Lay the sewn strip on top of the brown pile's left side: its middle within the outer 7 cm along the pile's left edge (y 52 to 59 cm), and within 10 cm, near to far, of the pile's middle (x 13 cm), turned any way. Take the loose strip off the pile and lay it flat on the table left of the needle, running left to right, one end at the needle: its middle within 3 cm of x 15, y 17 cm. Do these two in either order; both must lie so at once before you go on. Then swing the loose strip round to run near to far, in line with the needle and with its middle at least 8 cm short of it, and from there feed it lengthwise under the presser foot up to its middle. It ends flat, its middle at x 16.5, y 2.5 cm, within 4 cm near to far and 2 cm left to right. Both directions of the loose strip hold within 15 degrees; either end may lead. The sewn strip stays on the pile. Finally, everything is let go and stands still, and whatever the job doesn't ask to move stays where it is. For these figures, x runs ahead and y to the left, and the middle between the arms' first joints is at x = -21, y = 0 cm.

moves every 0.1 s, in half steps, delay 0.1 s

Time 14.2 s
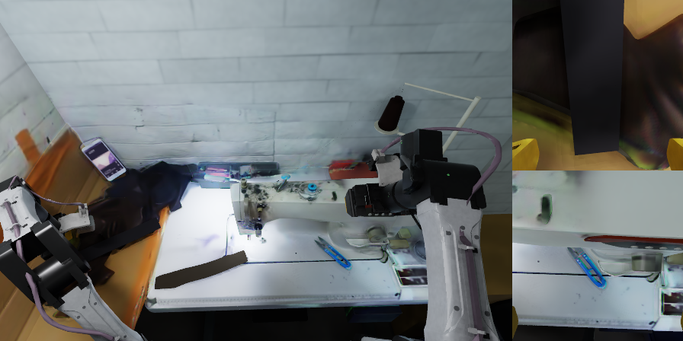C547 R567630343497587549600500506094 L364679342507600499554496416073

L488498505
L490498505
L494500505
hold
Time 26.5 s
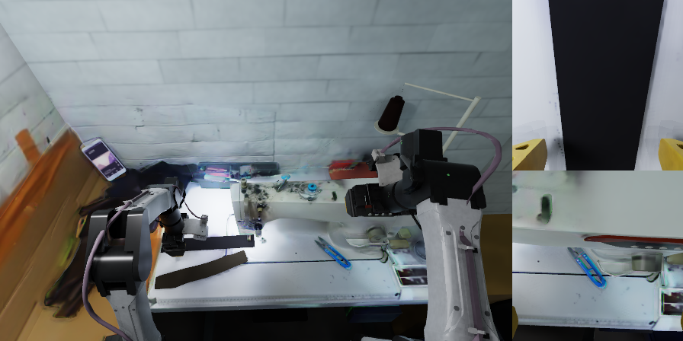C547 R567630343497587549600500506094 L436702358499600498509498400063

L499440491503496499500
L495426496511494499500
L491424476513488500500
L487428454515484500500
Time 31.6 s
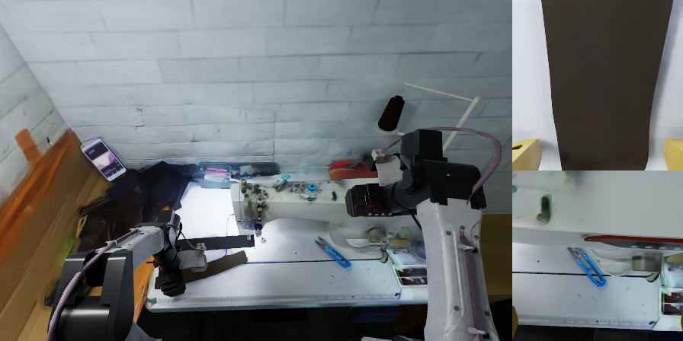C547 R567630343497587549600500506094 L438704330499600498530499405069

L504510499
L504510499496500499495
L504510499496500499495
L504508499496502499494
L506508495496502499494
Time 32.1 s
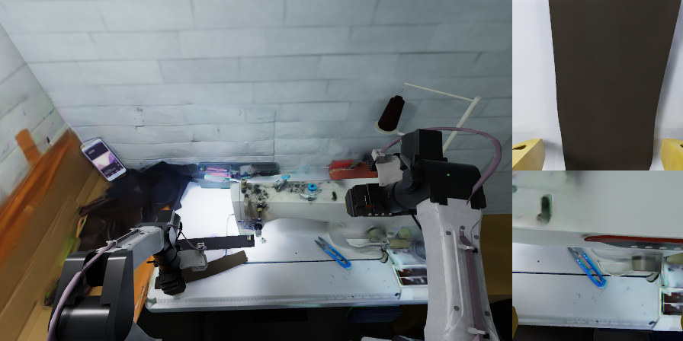C547 R567630343497587549600500506094 L438704331499600499531499405065

L506508495496502499494
L506508495494502498494
L506508494494502498494
L506508495494502498494
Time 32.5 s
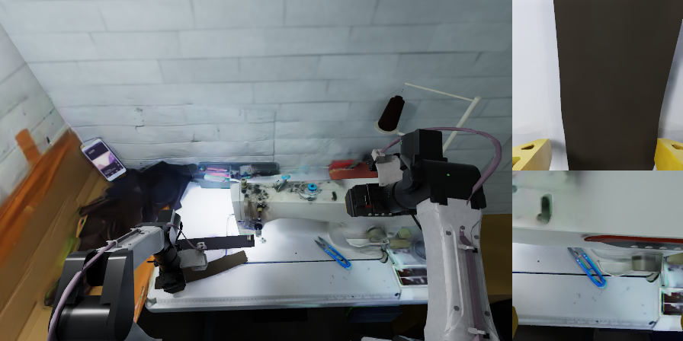C547 R567630343497587549600500506094 L438704331498600499531500405056

L506508494496502499494
L506508494496502499494
L507508492494502498494
L505508491494500498494
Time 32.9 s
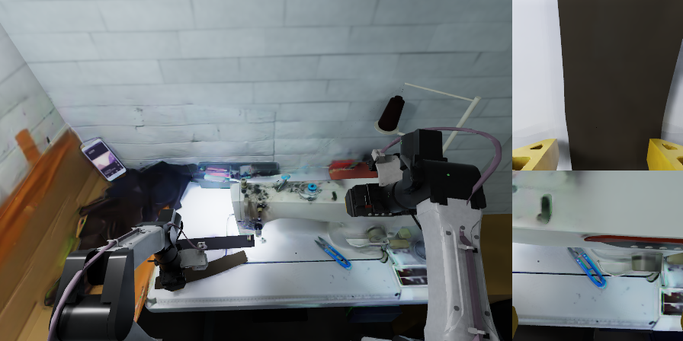C547 R567630343497587549600500506094 L438704332498600500530500405048

L505508491495500496494
L505508491495500496495
L505508491495500496495
L505472491495500496507
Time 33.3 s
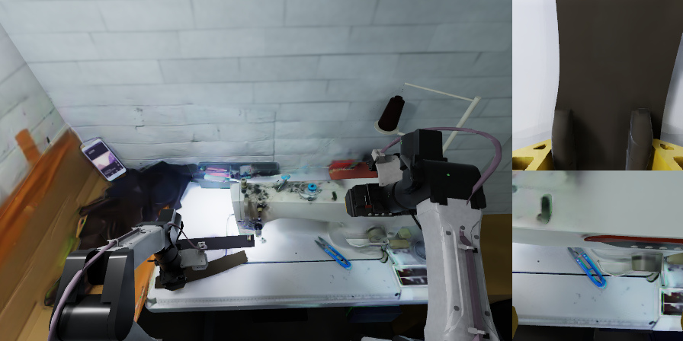C547 R567630343497587549600500506094 L438704332498600500530500405046

L505436491
L503438505
L501448538519500500500
L500466534517500499500
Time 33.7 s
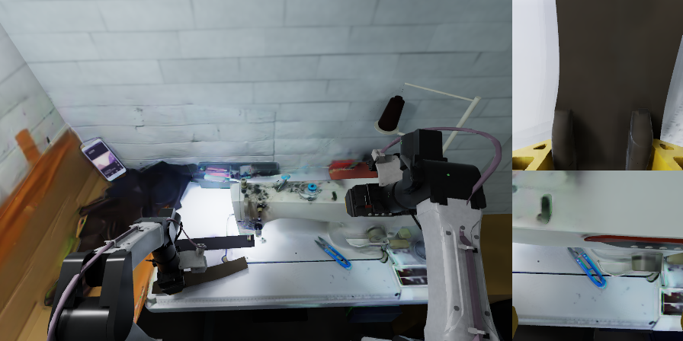C547 R567630343497587549600500506094 L438700327499600491530492405046

L501472523513500500500
L501474523513500500500
L501474523513500500500
L500478519511500499500
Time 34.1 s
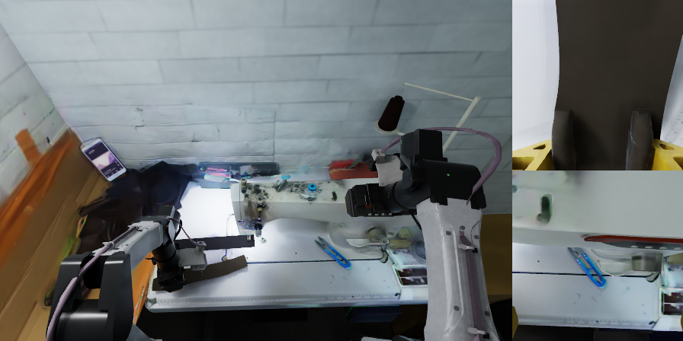C547 R567630343497587549600500506094 L438699328499600494530494405046

L500486513506500500500
L501494504
hold
hold
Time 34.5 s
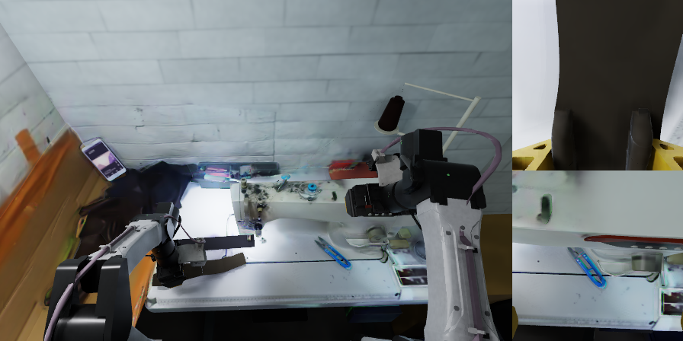C547 R567630343497587549600500506094 L438697330499600497530498405046

hold
L484478499502494492500
L470456497506486487500
L448428499513476479500
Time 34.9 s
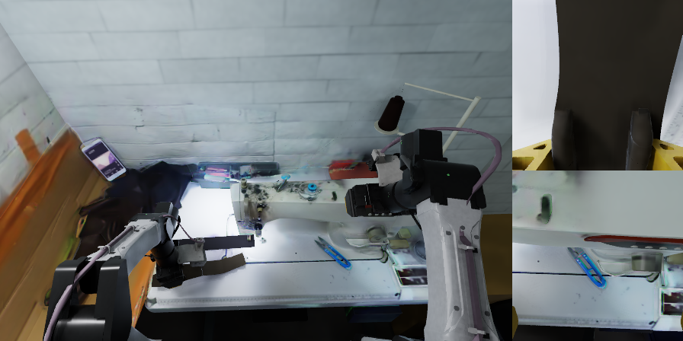C547 R567630343497587549600500506094 L438695329501600496532496405046

L437414501517474472500
L432406502520472469500
L434404503523474467500
L435408507525474468500
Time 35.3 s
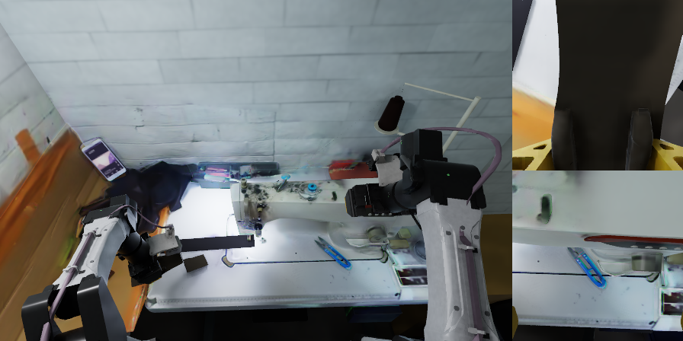C547 R567630343497587549600500506094 L426680328514599504551497414046

L434412511527474468500
L434434524525472474500
L432458536521470479500
L453486531514478483500
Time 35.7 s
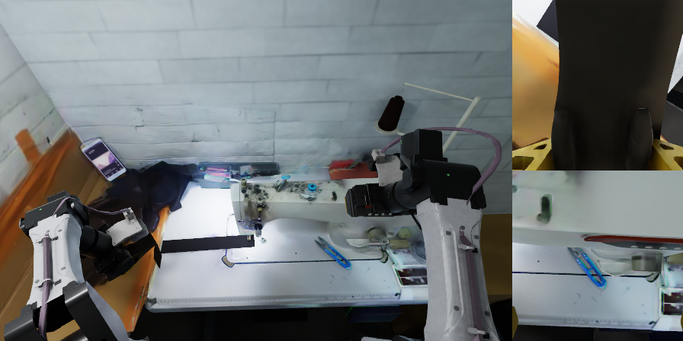C547 R567630343497587549600500506094 L413664329523595522566501425046

L450496533509474486500
L441500541508466488500
L443504537505468489500
L438506537505464489500
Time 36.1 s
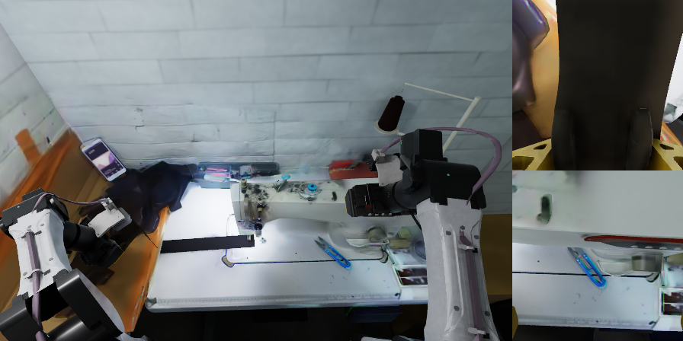C547 R567630343497587548600500506094 L405661335523592531576503435046

L431506541507460490500
L436506539507462492500
L438508539505460489500
L432508544507458490500
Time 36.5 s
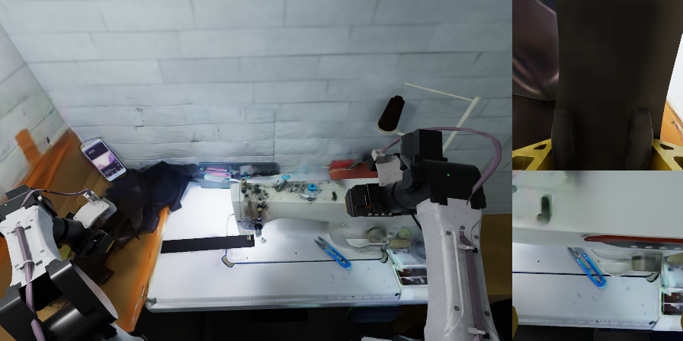C547 R567630343497587548600500506094 L395660341518590539586505450046

L436510539505462491500
L437516541503462490500
L434520551505460491500
L434522551504462493500
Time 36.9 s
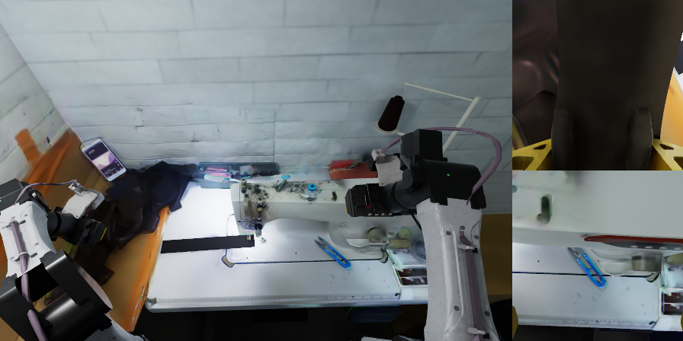C547 R567630343497587548600500506094 L386659348511588547594506466046

L438528552502460492500
L436530558502460494500
L433532561501458496500
L437536562499460497500
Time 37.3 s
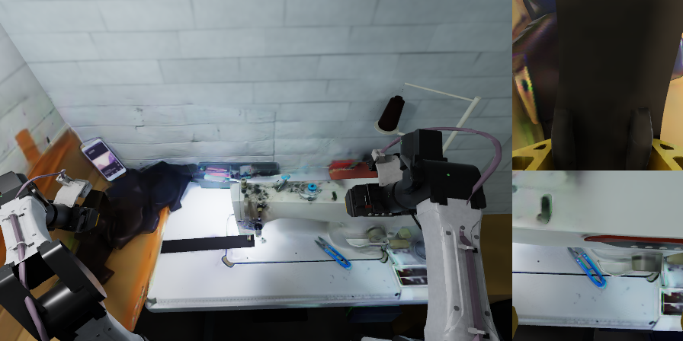C547 R567630343497587548600500506094 L375660358502584554599508485046

L442538558499462497500
L447536549499464497500
L453534538497468497500
L463530524496478499500
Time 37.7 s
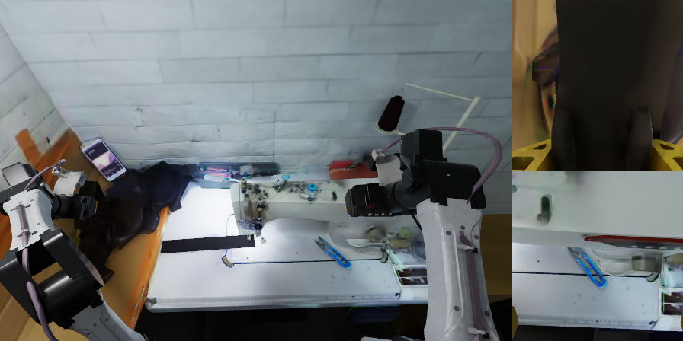C547 R567630343497587548600500506094 L368662368493583556600508501046

L466528521496482501500
L468528522496484501500
L470528524497484501500
L471532520496486501500
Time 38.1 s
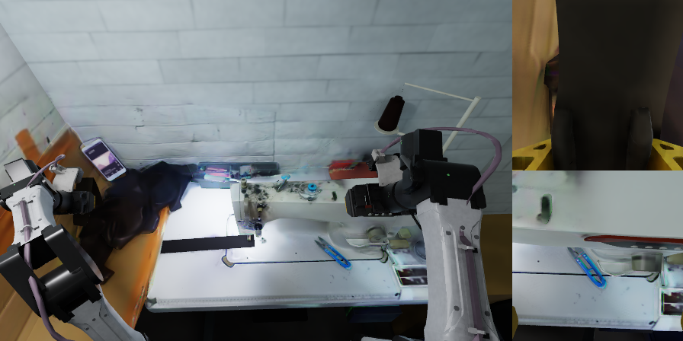C547 R567630343497587548600500506094 L365663371488582555599508509046

L474530517496488501500
L474530517496488501500
L474530515496488501500
L474530515496488501500
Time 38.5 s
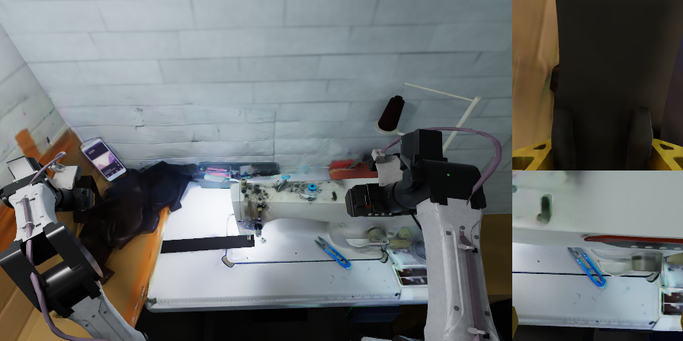C547 R567630343497587548600500506094 L363664374486582555599507514046

L478528510495492503500
L481528507495494503500
L484526505495496503500
L486526506
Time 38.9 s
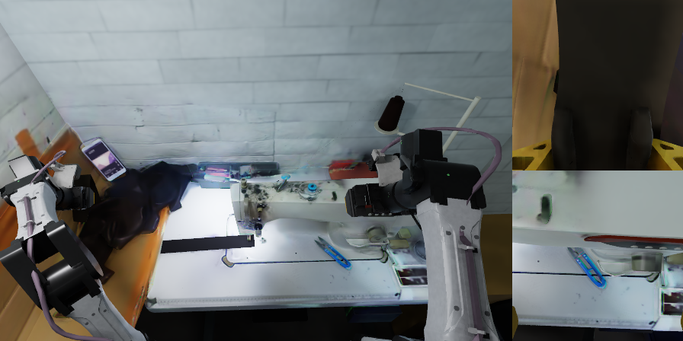C547 R567630343497587548600500506094 L362664374484582555598508517046

L486526506
L486526506
L489524501
L494514500
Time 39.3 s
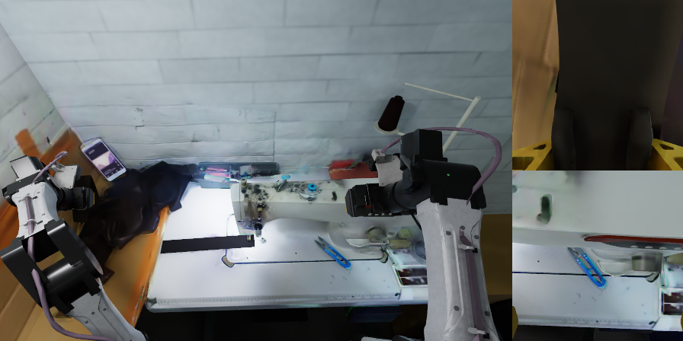C547 R567630343497587548600500506094 L361666375484583553598508517046

L496504501
hold
hold
hold
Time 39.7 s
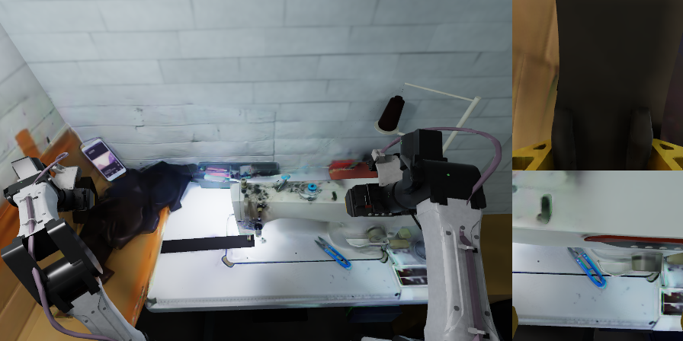C547 R567630343497587548600500506094 L360667375483583553598509518046

hold
L500506479496500499500
L501510456492500498500
L501518429484500497500
L504520405480500498500
L501500421485500502500
L501500421484502504500
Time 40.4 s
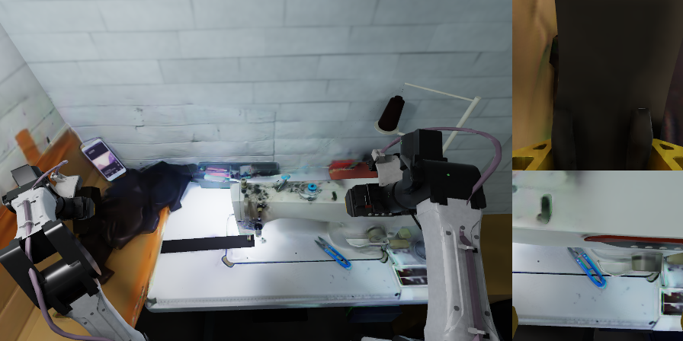C547 R567630343497587548600500506094 L360672368485588546598507518046

L505510418480504502500
L506516418479504502500
L503522415474504502500
L504526411472504502500
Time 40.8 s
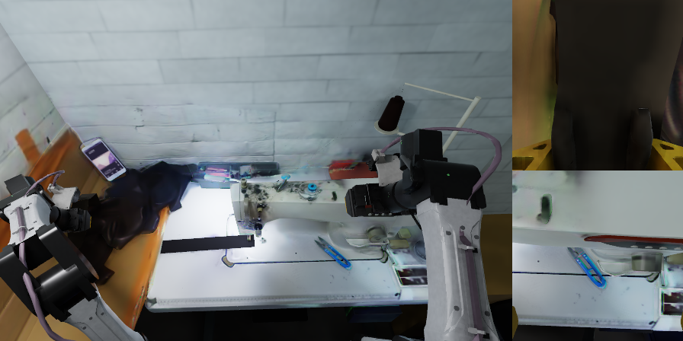C547 R567630343497587548600500506094 L360676358486592537598508517046

L504526411472504502500
L502528406470502501500
L503528403468504501500
L504524407468504501500
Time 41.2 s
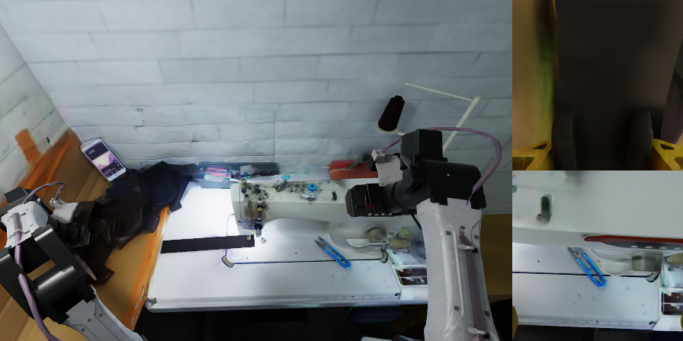C547 R567630343497587548600500506094 L360683347488597522598508515046

L503522415472504502500
L504520426474504502500
L506518433477502501500
L506514441481502500500
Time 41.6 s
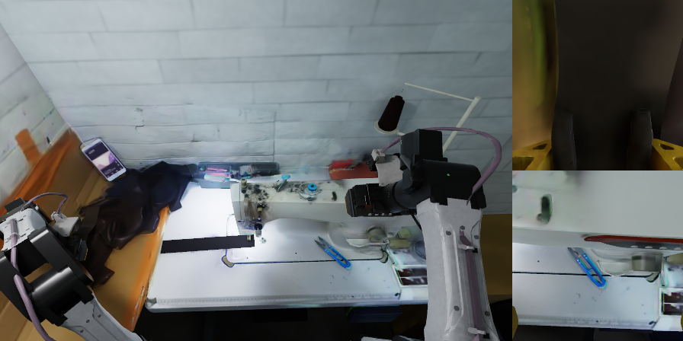C547 R567630343497587548600500506094 L360688337488599509599510513046

L507510450486502498500
L508510454488502498500
L509510457489502496500
L510512459489502496500
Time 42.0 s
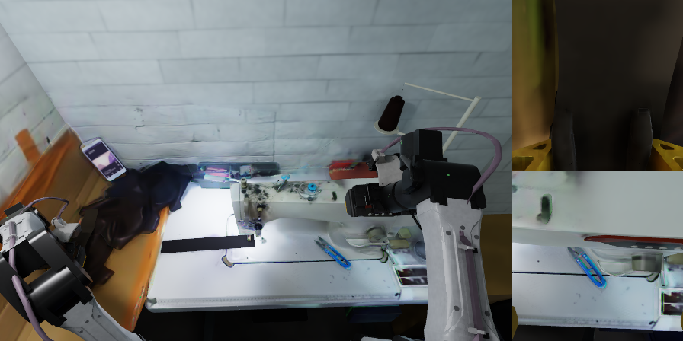C547 R567630343497587548600500506094 L360690333488599504599511512046

L508512461489502496500
L510514459489502496500
L510516459487502496500
L511514464489502496500
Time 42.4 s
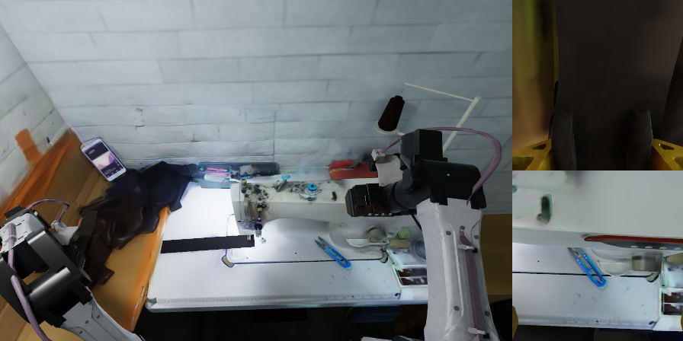C547 R567630343497587548600500506094 L359691331488599501599512512046

L511512470491502495500
L513512471493500496500
L513510473494500494500
L513510473494500494500
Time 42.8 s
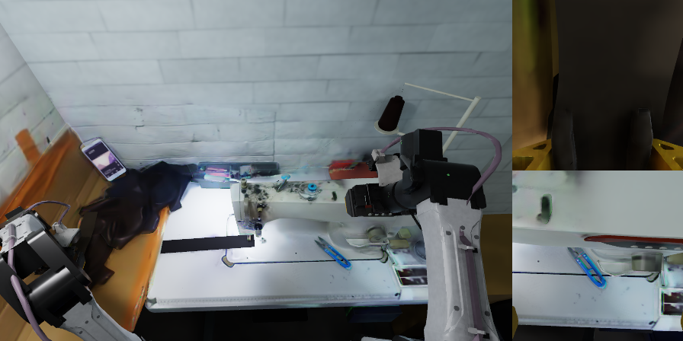C547 R567630343497587548600500506094 L359692330488599499599512511046

L510508476495500496500
L510506480495502496500
L506500487
L502494494
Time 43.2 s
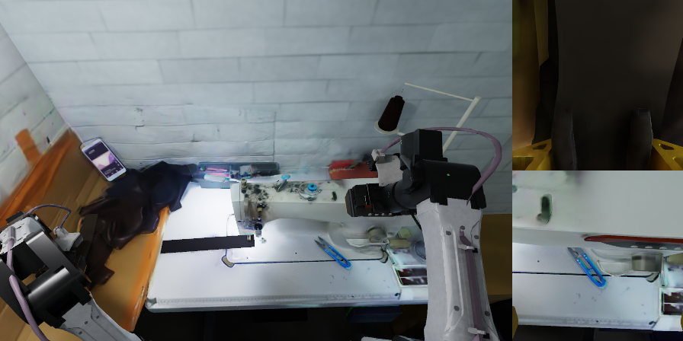C547 R567630343497587548600500506094 L361694327490599497599510511046

L501492498
L500492500
L499492502
L499492502
L499494502
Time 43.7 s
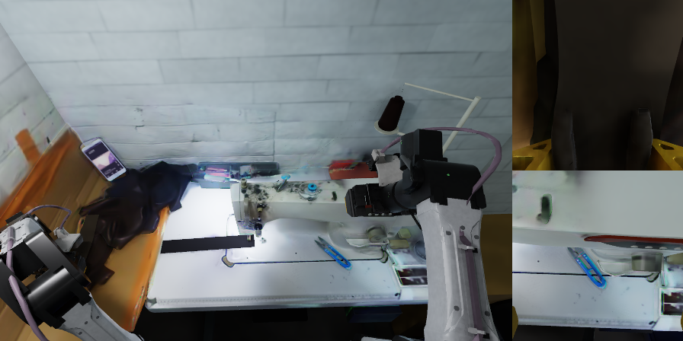C547 R567630343497587548600500506094 L361694327490599496599510510046

L500496500
hold
hold
L500500500500498500518
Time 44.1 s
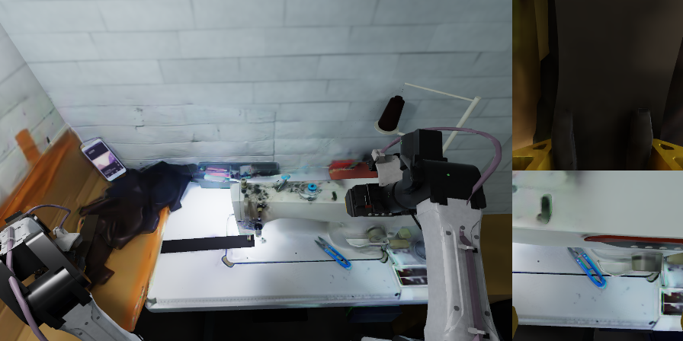C547 R567630343497587548600500506094 L361693327490599497599511510046

L500500500500498500518
L500500500500500500510
hold
hold
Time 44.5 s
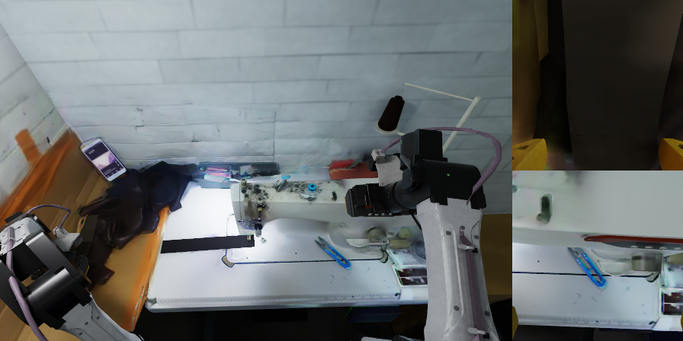C547 R567630343497587548600500506094 L361693327490599497599511510063

hold
L500478500
L500456500
L499440510505504504500
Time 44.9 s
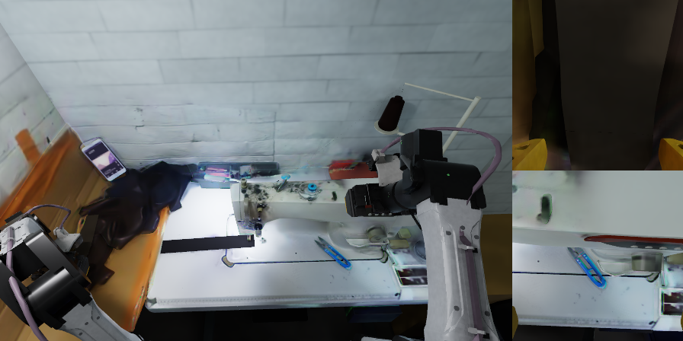C547 R567630343497587548600500506094 L362693326492600495599508510063

L493430523510510507500
L511438533515522507500
L527452540518534503500
L544468547521546498500
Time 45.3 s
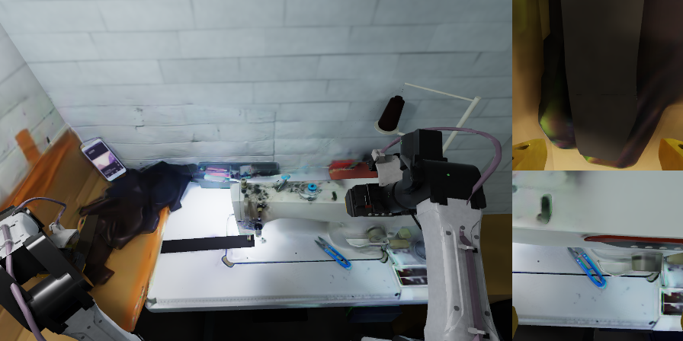C547 R567630343497587548600500506094 L363684326490599497599510506063

L562482549521554492500
L568494550520556489500
L568494552521558488500
L569492553521558488500
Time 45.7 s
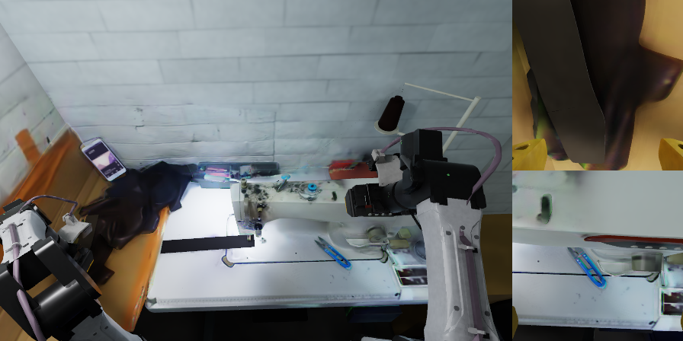C547 R567630343497587548600500506094 L370680330492599506599509487063

L569490553523558486500
L572492552521558486500
L572492552522558484500
L575496548519558481500
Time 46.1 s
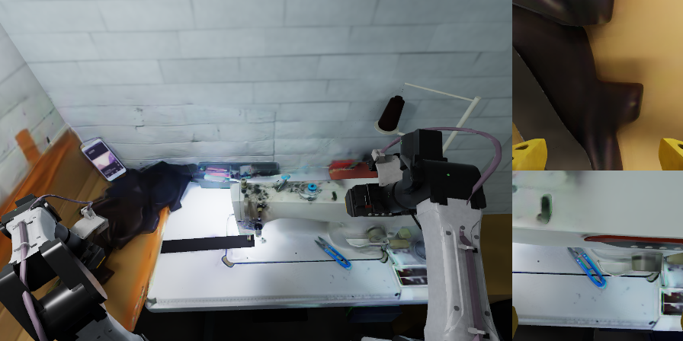C547 R567630343497587548600500506094 L380678336501599517591506459063

L578500547519558481500
L577508549519558481500
L578516547517558480500
L579526543513558477500
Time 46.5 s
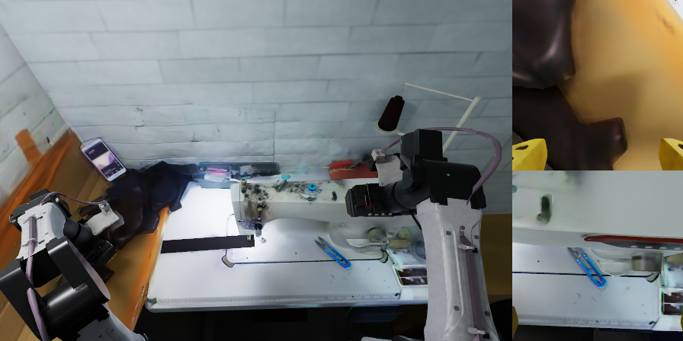C547 R567630343497587548600500506094 L390677342512597522577505436063

L577536543512558474500
L577544543508558473500
L577544543508558473500
L576538545508558473505
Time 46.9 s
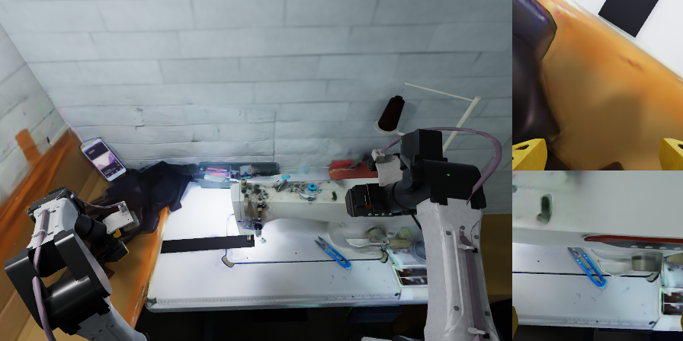C547 R567630343497587548600500506094 L401681346527594520557501418063

L569530548510554476505
L547518544512540481500
L542514540512534483500
L539514537509530484500
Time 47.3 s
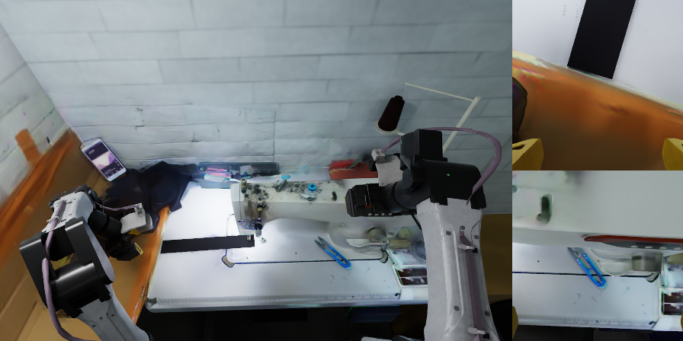C547 R567630343497587548600500506094 L410685350540591512535497406068

L541518538507530483500
L537518535505528483500
L527514529506518487500
L523512528506516487500
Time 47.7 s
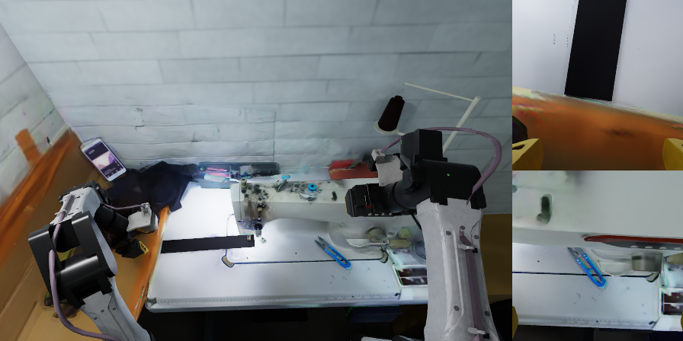C547 R567630343497587548600500506094 L414687352545589507522497403068

L523512528505514489500
L525514529504516487500
L527516527504516487500
L527516527504516487500
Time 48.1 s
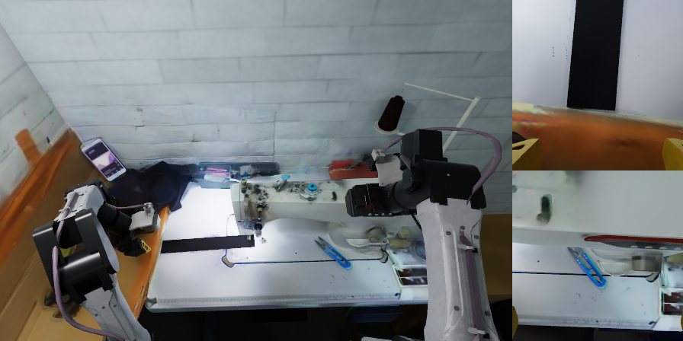C547 R567630343497587548600500506094 L416687353547588505516497401068

L524514524504512489500
L518510522503508490500
L514510521503506490500
L512510521503504490500
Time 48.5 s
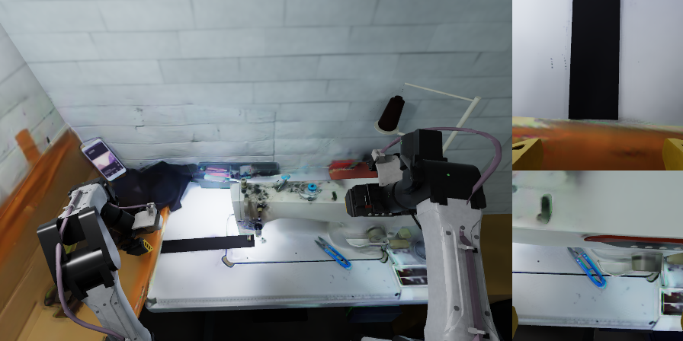C547 R567630343497587548600500506094 L418688354549587503511497401068

L513510519501504490500
L513510519501502490500
L512508514502502492500
L508504509
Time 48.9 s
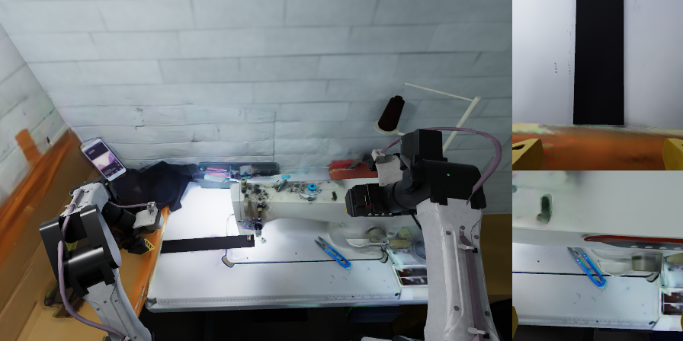C547 R567630343497587548600500506094 L419689356551586502510497401068

L502500507
L498500506
L499502504
hold
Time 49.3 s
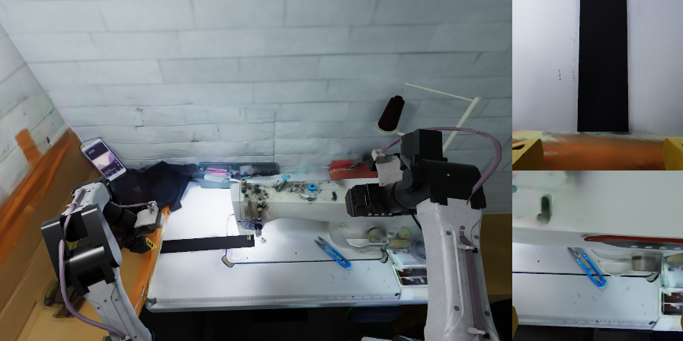C547 R567630343497587548600500506094 L419689356553585503509498400068

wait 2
L519518500
L539534502497502501500
L557544492492502498500
L557540486490498497500
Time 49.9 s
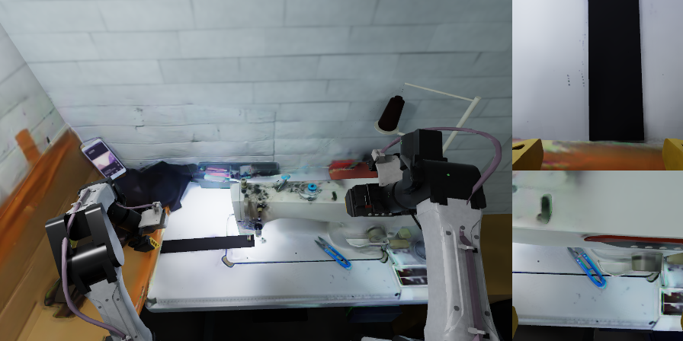C547 R567630343497587548600500506094 L422692359552586504506501400068

L544532486490496497500
L526528483490494497500
L513526485492494498500
L507528483492494498500
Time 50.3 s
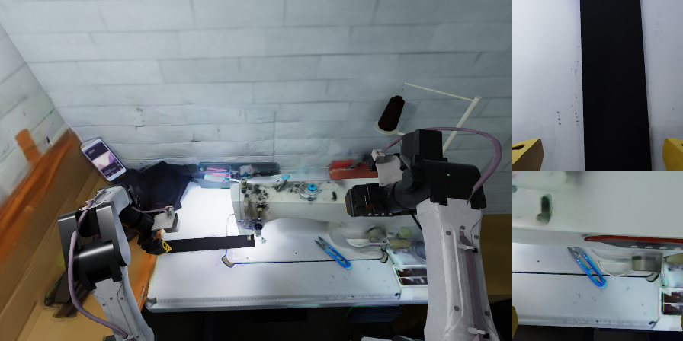C547 R567630343497587548600500506094 L428697359552585503505500400068

L505526483492494498500
L505528483490494497500
L505528483490496497500
L505524483490496497500
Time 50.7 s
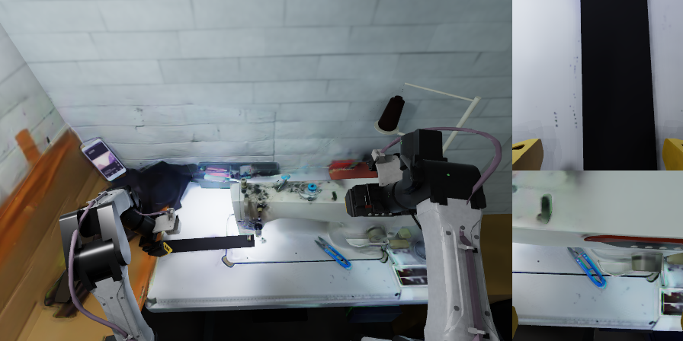C547 R567630343497587548600500506094 L429700359552586504506501400068

L506522481492496498500
L505522483492496498500
L506518481492496498500
L505514483492496498500
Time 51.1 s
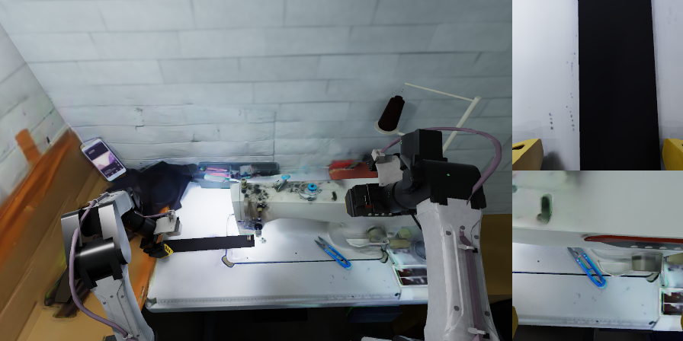C547 R567630343497587548600500506094 L429703359552586503506500400068

L505512483492496498500
L505510483492496498500
L505510483492496498500
L505510483492496498500
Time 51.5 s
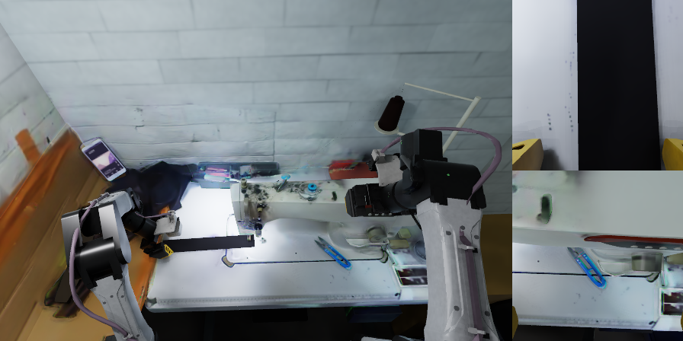C547 R567630343497587548600500506094 L429703359552586503506500400068

L504506489494496498500
L501506490494498500500
L499506489
L499506491
